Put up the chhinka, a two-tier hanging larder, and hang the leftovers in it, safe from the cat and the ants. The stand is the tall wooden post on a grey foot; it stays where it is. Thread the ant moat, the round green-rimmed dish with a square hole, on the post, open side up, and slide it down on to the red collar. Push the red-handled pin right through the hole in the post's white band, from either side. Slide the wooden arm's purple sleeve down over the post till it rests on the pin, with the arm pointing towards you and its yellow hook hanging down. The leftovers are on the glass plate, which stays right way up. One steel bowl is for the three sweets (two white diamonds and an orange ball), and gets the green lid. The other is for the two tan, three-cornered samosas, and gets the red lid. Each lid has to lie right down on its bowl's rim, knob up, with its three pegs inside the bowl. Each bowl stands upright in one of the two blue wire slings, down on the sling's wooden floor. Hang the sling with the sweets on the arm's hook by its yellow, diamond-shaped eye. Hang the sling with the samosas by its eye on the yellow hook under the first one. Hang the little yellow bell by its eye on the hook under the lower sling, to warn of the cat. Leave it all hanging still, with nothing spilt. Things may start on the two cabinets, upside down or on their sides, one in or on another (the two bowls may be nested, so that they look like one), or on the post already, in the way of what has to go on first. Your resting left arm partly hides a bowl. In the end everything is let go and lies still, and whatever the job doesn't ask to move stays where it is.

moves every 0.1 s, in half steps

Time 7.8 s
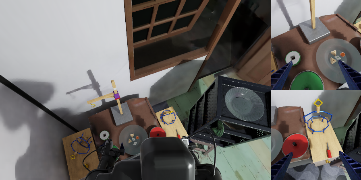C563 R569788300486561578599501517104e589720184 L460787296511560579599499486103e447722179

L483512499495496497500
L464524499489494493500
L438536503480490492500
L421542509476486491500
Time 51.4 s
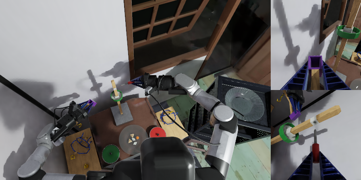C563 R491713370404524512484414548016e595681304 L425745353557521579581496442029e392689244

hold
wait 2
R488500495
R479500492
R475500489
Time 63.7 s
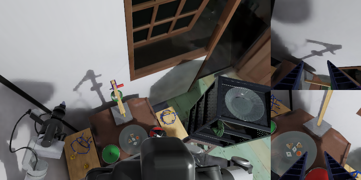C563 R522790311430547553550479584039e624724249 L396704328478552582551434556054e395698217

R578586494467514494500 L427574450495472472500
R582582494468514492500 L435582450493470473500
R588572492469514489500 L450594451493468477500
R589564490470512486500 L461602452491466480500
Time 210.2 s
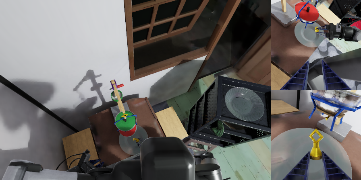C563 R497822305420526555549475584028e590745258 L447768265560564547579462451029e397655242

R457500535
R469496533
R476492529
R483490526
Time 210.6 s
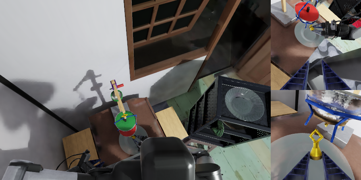C563 R491822311421526555549475583028e584746261 L447768265560564547579462451029e397655242

R483484525
R485482526
R487480525
R495488516
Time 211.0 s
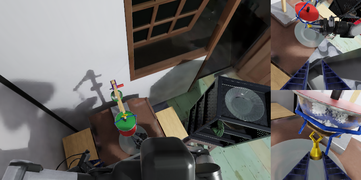C563 R488818315420526555549475583028e584745264 L447768265560564547579462451029e397655242

R500494506
R499500509
R497500516
R494500519
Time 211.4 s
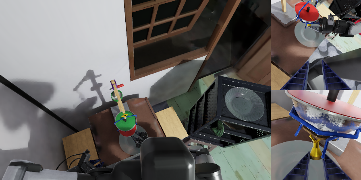C563 R488818318421526555549475583028e583745265 L447768265560564547579462451029e397655242

R493502517
R495502512
R497502509
R496504508
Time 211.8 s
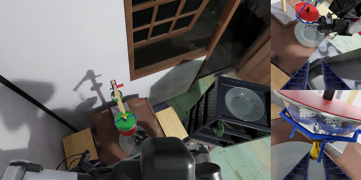C563 R487818320421526555549475583028e581745266 L447768265560564547579462451029e397655242

R496504508
R497502505
hold
R500504500
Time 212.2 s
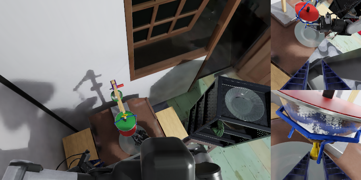C563 R486819321421526555549475583028e580745267 L447768265560564547579462451029e397655242

R500508500
R499510498
R500506500
hold
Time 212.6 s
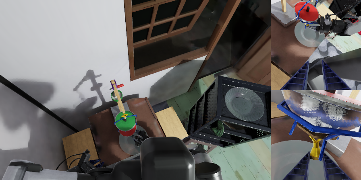C563 R486821321421526555549475583028e578745267 L447768265560564547579462451029e397655242

hold
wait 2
R500500500500500500514
R500500500500500500514
R500500500500500500511
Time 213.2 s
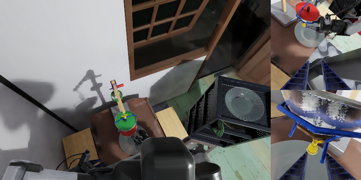C563 R486821321421526555549475583039e578745267 L447768265560564547579462451029e397655242

hold
hold
hold
hold
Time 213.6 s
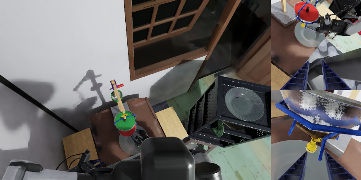C563 R486821321421526555549475583040e579745266 L447768265560564547579462451029e397655242

R520492485
R539486472
R555486463
R554482459
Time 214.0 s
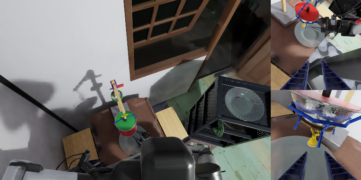C563 R495818315420526555549474583040e589744264 L447768265560564547579462451029e397655242

R543486469
R536486474
R536484474
R538490475
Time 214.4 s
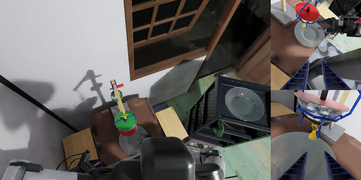C563 R503815310421526555549475583040e598741261 L447768265560564547579462451029e397655242

R529492480
R518494486
R515494487
R515494489
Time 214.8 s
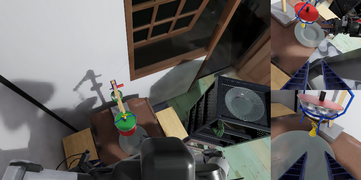C563 R507814307421526555549475583040e602740260 L447768265560564547579462451029e397655242

R515496489
R512498492
R510498492
R510498492
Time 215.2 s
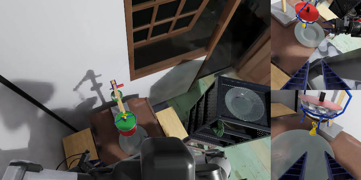C563 R509813305421526555549475583040e604739259 L447768265560564547579462451029e397655242

R510498492
R510498492
R507498496
R503500497
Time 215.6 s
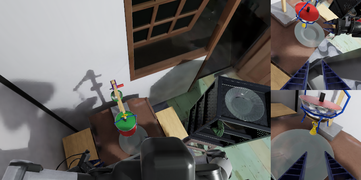C563 R510813304421526555549475583040e605738259 L447768265560564547579462451029e397655242

hold
hold
hold
hold
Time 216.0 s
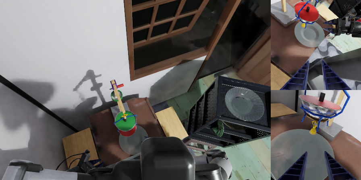C563 R510813304421526555549475583040e605738259 L447768265560564547579462451029e397655242

hold
hold
hold
hold
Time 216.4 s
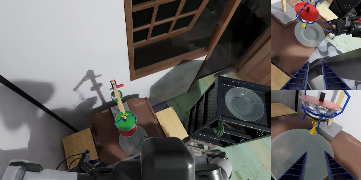C563 R510813304421526555549475583040e605738259 L447768265560564547579462451029e397655242

hold
hold
hold
hold
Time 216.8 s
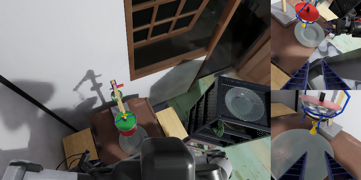C563 R510813304421526555549475583040e605738259 L447768265560564547579462451029e397655242

done
